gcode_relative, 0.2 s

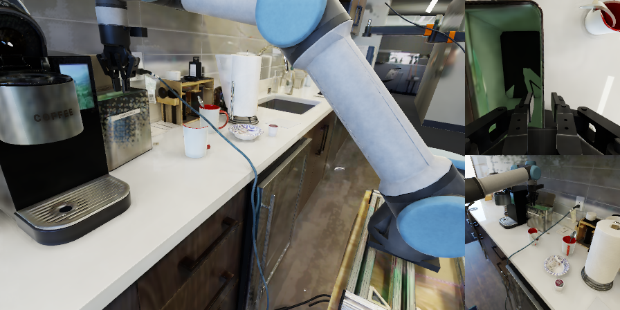R 783 158 242, 0 -1 -100, -98 -18 1, 24. Camera 124 636 378, 45 -79 -41, -85 -52 6

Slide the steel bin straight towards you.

G91 G1 X0.0 Y0.0 Z-7.9 A0.0 B0.1 C0.2 S30.0
